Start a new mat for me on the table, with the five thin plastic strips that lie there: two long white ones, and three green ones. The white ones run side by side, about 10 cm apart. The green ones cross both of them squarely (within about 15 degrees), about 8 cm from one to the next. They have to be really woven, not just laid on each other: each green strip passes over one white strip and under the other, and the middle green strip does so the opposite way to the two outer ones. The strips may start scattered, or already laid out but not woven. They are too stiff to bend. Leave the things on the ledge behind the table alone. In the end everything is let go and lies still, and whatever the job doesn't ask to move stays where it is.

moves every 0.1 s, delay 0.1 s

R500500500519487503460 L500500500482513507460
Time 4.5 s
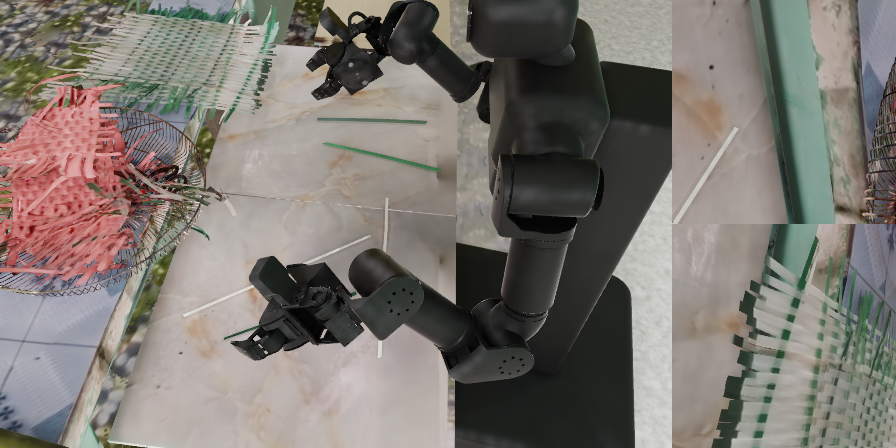C550 R482747562419557488487502599105e597740548 L460747400424557531538500592105e572742389

R500500500538473505460 L500500500464527515460
R505508498545468503460 L503506501458532516460
R506511498546468503460 L504508501459531515460
R505511499546468503472 L504507500458531515472
R505511499545469503484 L503506500458531516484
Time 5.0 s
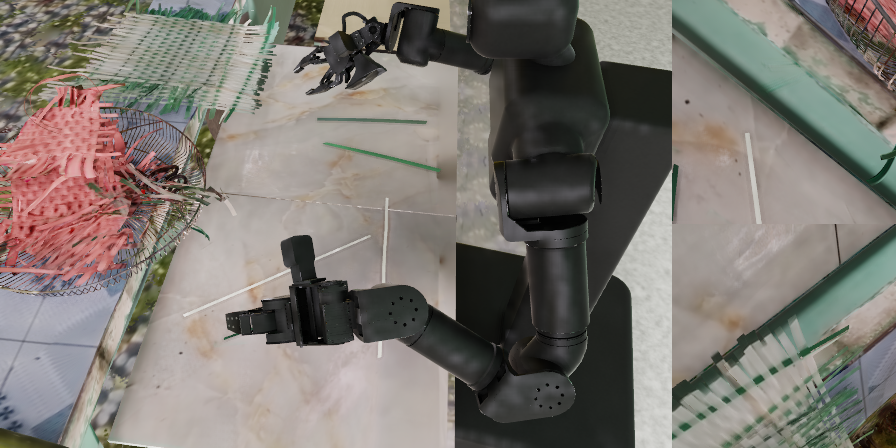C550 R481744562417555489450438561047e610726569 L459746399423556531564563545048e582732366

R504509500545469503500 L503506500458531516495
R504508500545469503500 L503506500458531515500
R503506501545468504500 L502506500459531515500
R503506500545468504500 L502505499459531516500
R503506501545469504500 L507505503472520502500
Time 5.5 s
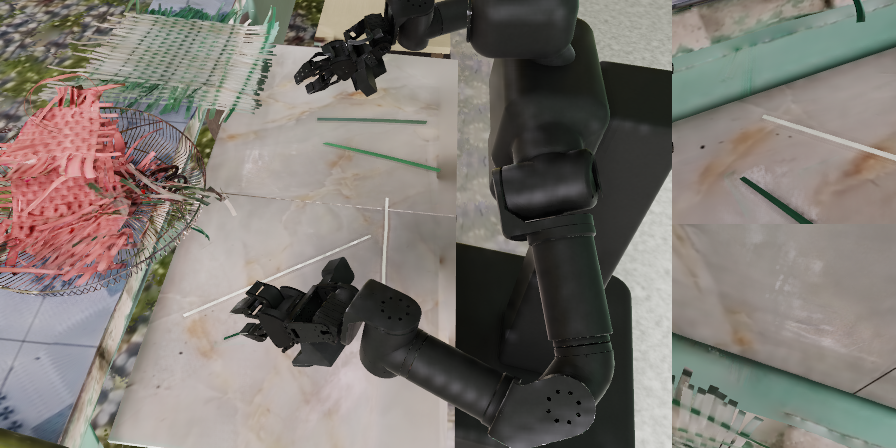C550 R481746562418556488451420465037e609701589 L459746399424556531538579451038e579708345

R503506500545469504500 L512504509484508488500
R510505502529479495500 L515504518489505485500
R517505502514491486500 L517508522489505485500
R520503503509494485500 L518513521489505485500
R524505502508493485500 L517514521490506485500
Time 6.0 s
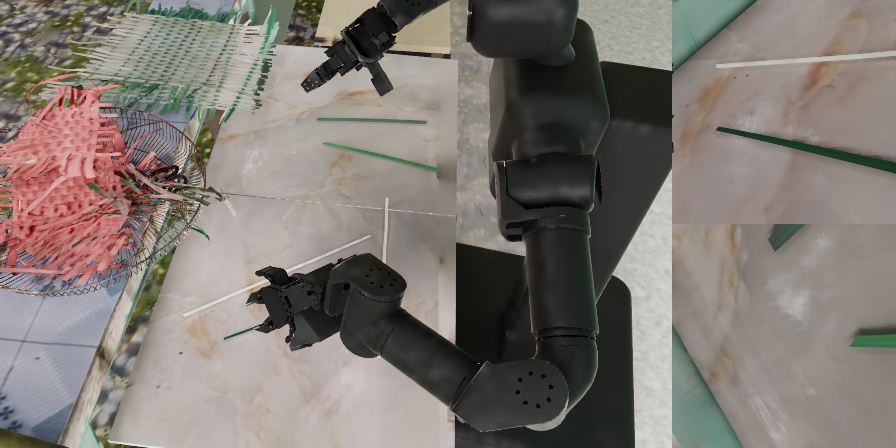C550 R486748564427568490471456415037e601681597 L466750404443579522541551425038e566697341

R524508505508493485500 L516516521491506485500
R523510506508493485500 L514516520492506485500
R522512507508493485500 L514518519492506485500
R522514506507493485500 L513519517491506485500
R522516506507492485500 L513521516492506484500
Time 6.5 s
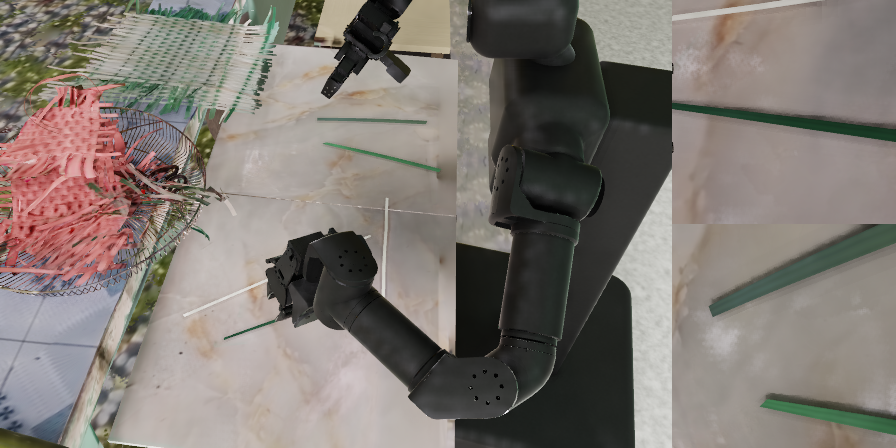C550 R499753565450586492473476407037e596673597 L475760413470595512544525414038e554708350

R523518506507492484500 L512522515493506483500
R523519505506492483500 L509520511492506483500
R522519505505492484500 L506515508493506485500
R515514505504495490500 L502508505496504491500e480492508
R512513504503496491500 L500503502499501497500e488486497
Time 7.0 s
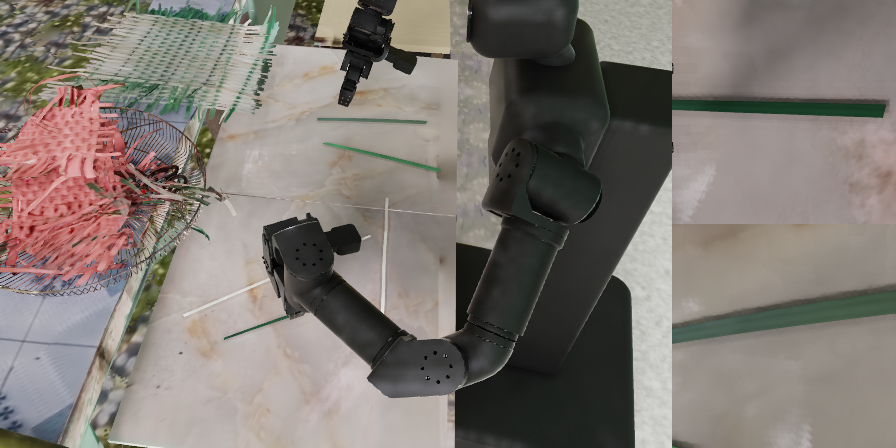C550 R509760567474596496482491402037e582659596 L481769419498600501538501407038e542715361

R512513502502495491500 L500501498
R510511503502495492500
R509509502502496493500
R505506502502498495500 Le495489496
R504505501501498495500 Le494487495
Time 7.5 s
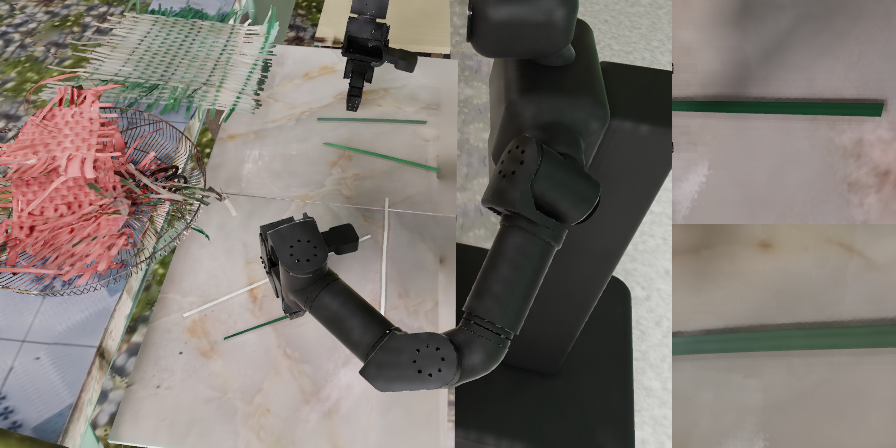C550 R514765569487599498488497401037e573654593 L481769419500600500537500407038e540711361

R504506501501497494500
R504506501501496494500
R504506501501496493500
R504506501501497493500
R502504501501498496500 Le494488496
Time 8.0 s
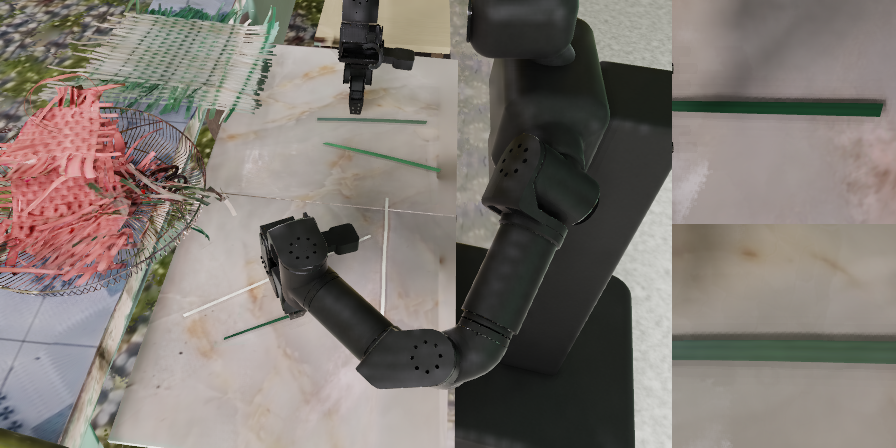C550 R515768569498600499494499400037e565652589 L481769419500600500537500407038e539709359

R502502501 Le495489496
hold
hold
hold
hold
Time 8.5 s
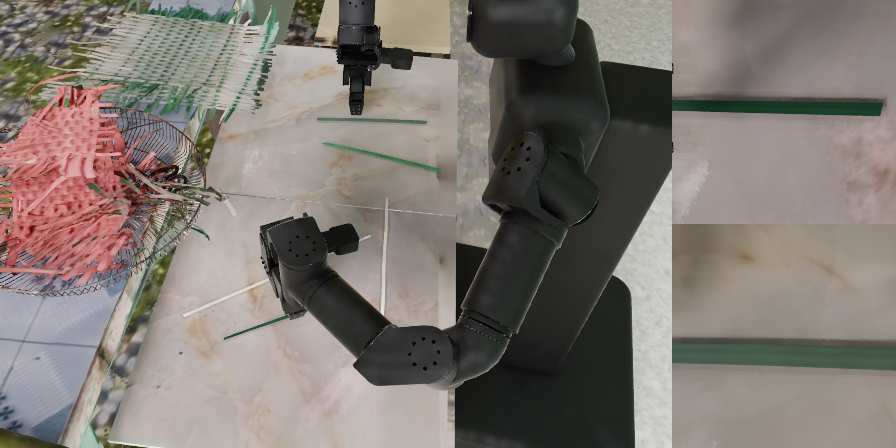C550 R516768569500600500495500400037e562652588 L481769419500600500537500407038e538706359

L498502500
L497504499
L497506499
L498505500
L499505500500500500488
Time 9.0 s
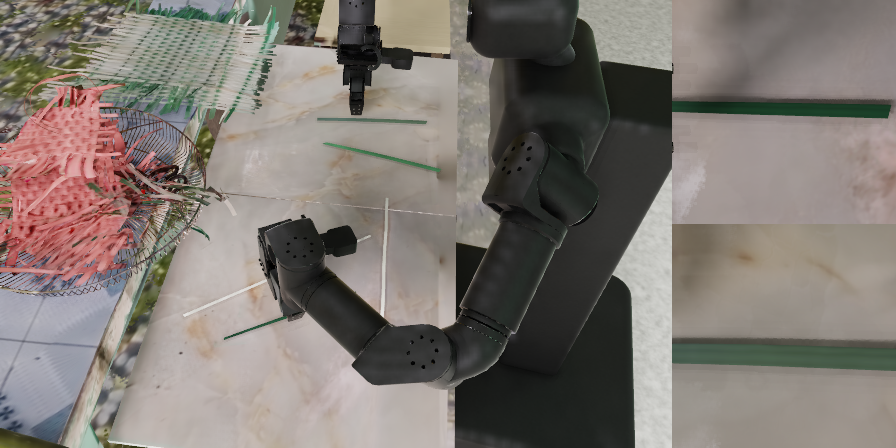C550 R516769569500600500495500400037e562652588 L480771419500600500538500407038e537706359

L499506500500500500488e496494500
L500507500500501499492e496494500
L500505498
L500504499
L500504500
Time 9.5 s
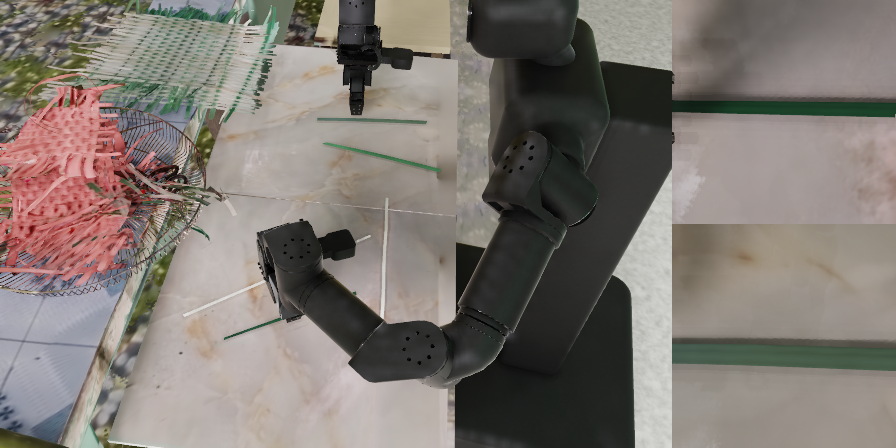C550 R516769569500600500495500400037e562652588 L480773419500600500537500407027e537705359

L500505500
L500506500
L501506501
L501506500
L501506500e498496499
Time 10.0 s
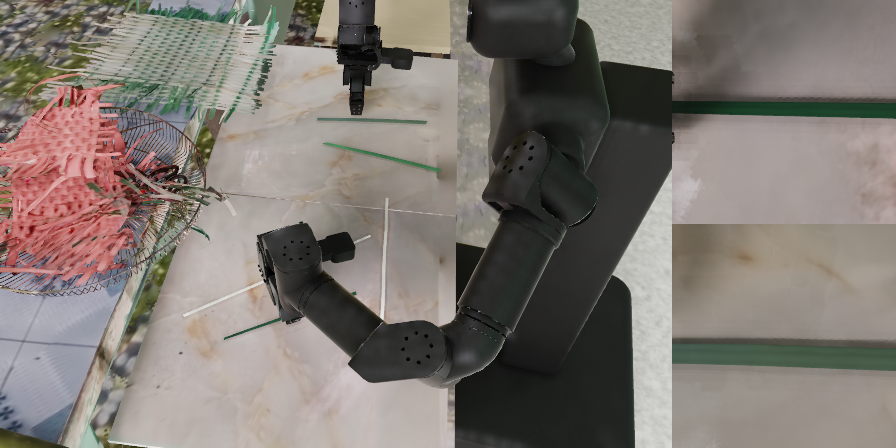C550 R516769569500600500495500400037e562652588 L480775419500600500537500407027e536706359

L501505500e498496499
L500504499
L499505499
L499505499
L500500500
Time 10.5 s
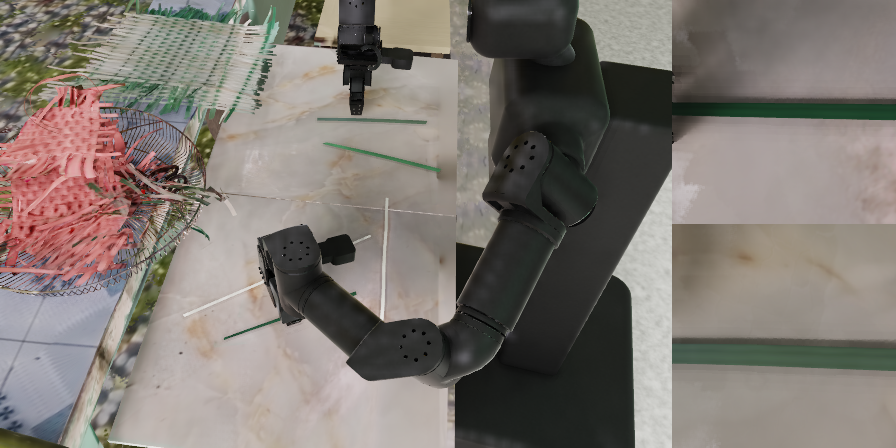C550 R516769569500600500495500400037e562652588 L479777419500600501537500407027e536705359

L500500500
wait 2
L500501500500500500474
L500501500500500500474
L501501500500500500485
L501501500500500500495
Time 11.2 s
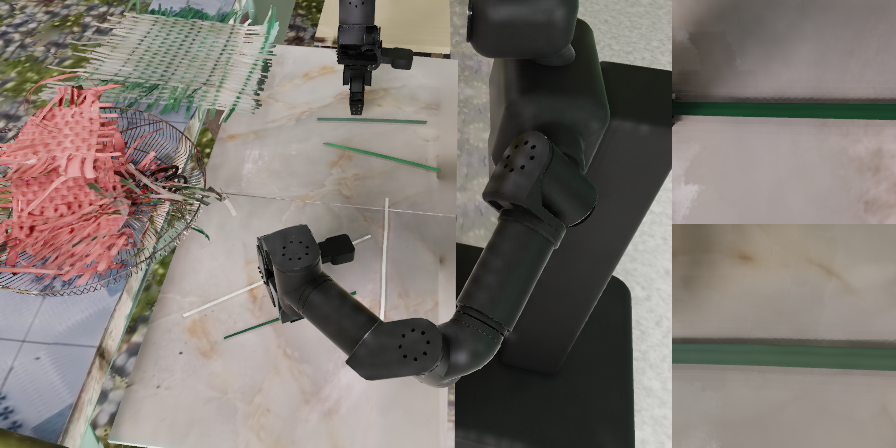C550 R516769569500600500495500400037e562652588 L479777419500600500537500407006e536705360

L501501500500500500495
L500501499500500500495
L500493499
L501485500
L499476500
L497471500
L497481500
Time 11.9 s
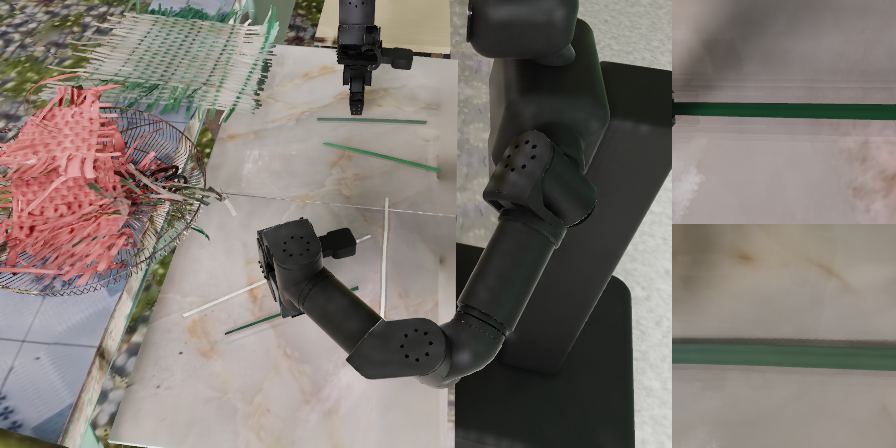C550 R516769569500600500495500400037e562652588 L480771419501600500537500407006e536704359

L498492501
L499498500
L499498499
L499498499
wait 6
R502505494 L510497505500506500495
R504510489 L521494510500511500495
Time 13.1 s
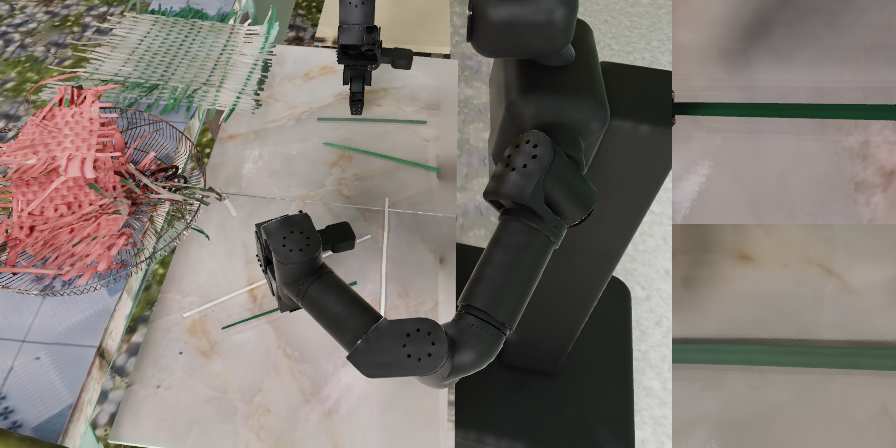C550 R516769569500600500495500400037e562652588 L480767419500600500535500407006e536702358

R505508491 L529495515500511500495
R503503496 L533499516500510500495
L530501514500509500495
L530503513500509499495
L532505515500509499495e501498498
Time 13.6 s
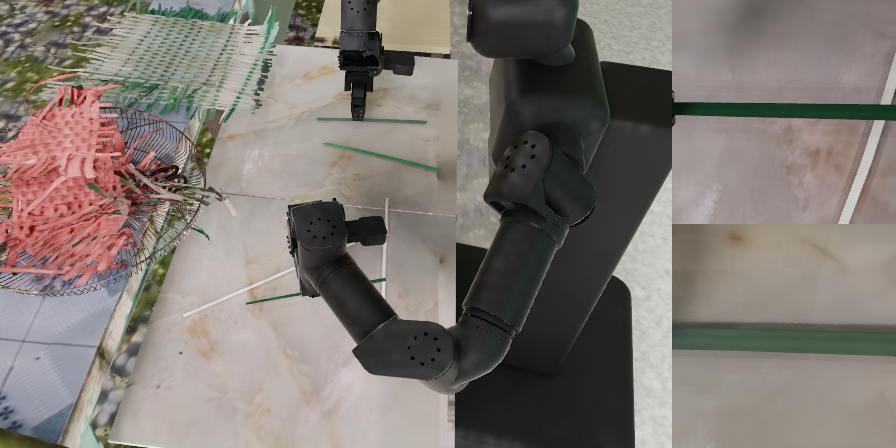C550 R517771567500600500495500400037e561653588 L493765426500600501518501402006e538702356

L529506514499508500495e500498499
L528507513499509500495
L531510515500510500495
L530510514500509500495
L525511512500510499495
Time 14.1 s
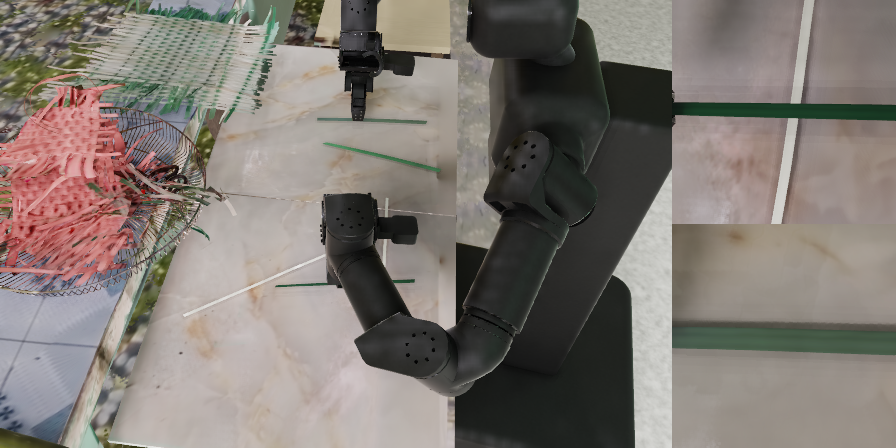C550 R517771566500600500495500400037e561653588 L507768433499600500503500400006e538703356

L521511511500512499495
L513508507500507499495
L506510503
L501513501e498498500
L502512501e497497500
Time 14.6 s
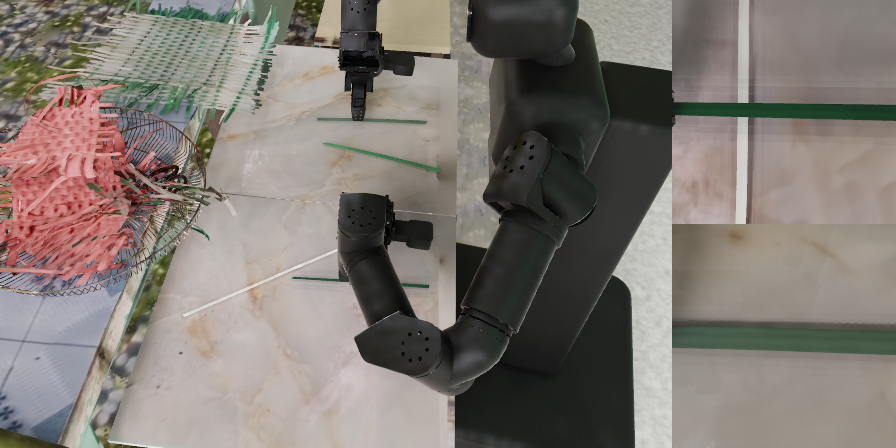C550 R517771566500600500495500400037e561653588 L514773436500600500491500400006e538706358

L500508500
L501504500500500500532
L501502501500500500532
L501501501500500500525
L501501501501500500508
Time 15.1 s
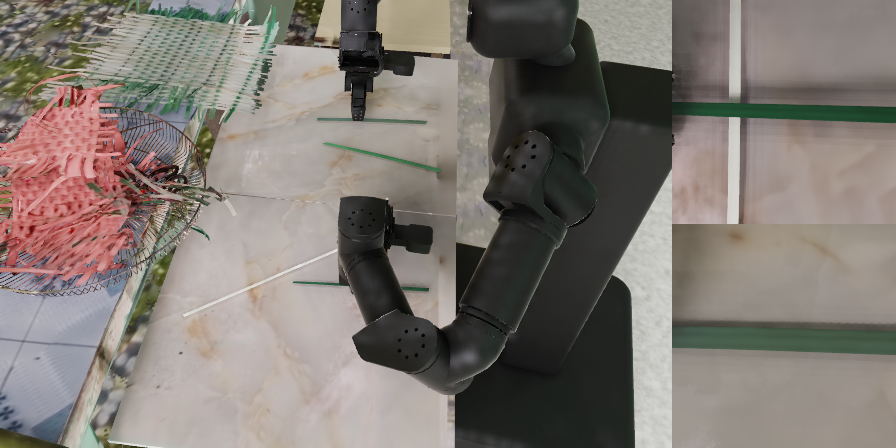C550 R517771566500600500495500400037e561653588 L514775436500600499491499400032e538705358

hold
hold
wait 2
L501496500
L500493500
L499491500
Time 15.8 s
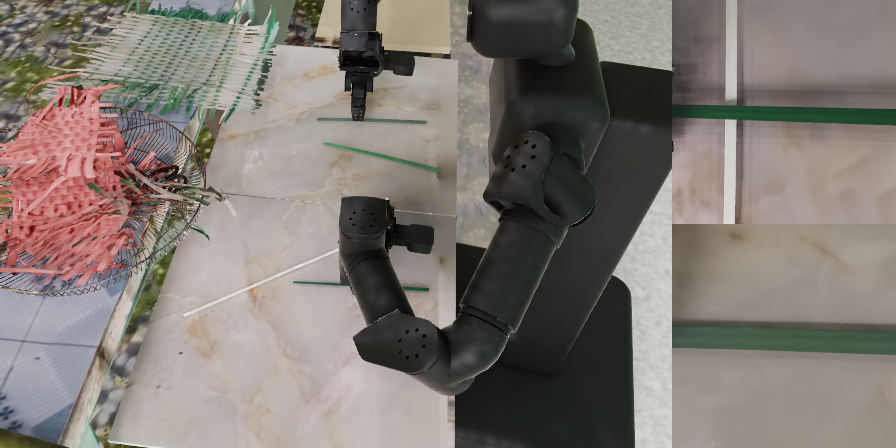C550 R517771566500600500495500400037e561653588 L514775436500600500491500400037e538705358

L498491500
L498492500
L498493500
L498493499
L499494499e496492499
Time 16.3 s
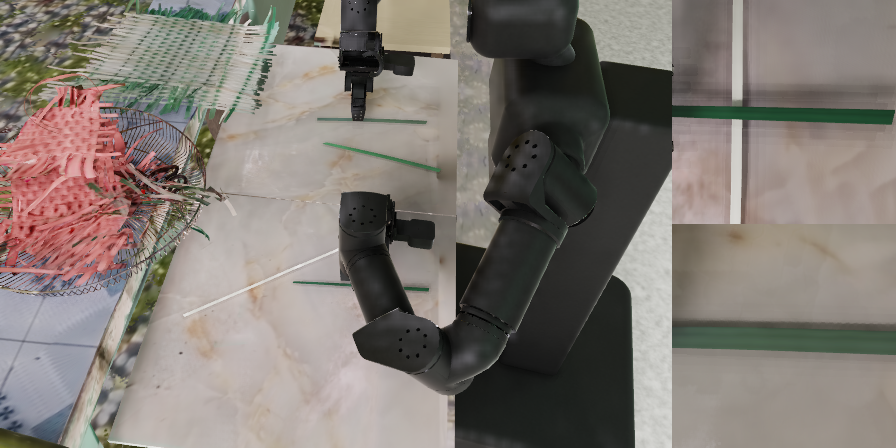C550 R517771566500600500495500400037e561653588 L514772437500600500491500400037e537704357

L498496500e496493500
hold
hold
hold
R500503500
R500505501
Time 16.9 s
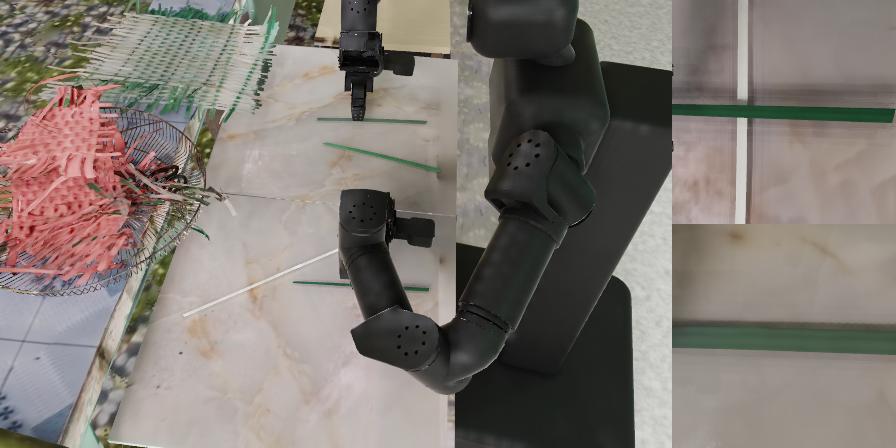C550 R517771566500600500495500400037e561653588 L514770436500600500491500400037e537702357

R500507501500501500500
R500505502
R500505502500501500488
R499506501500500500488
R499506501500500500492
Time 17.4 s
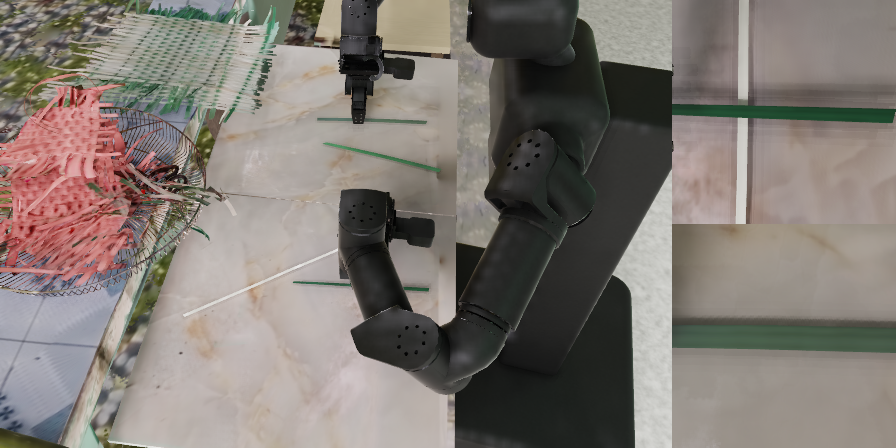C550 R517774566500600500494500400030e560654587 L514770436500600500491500400037e537702357

R499504501
R499504502
R499504502
R499504501
R499504501
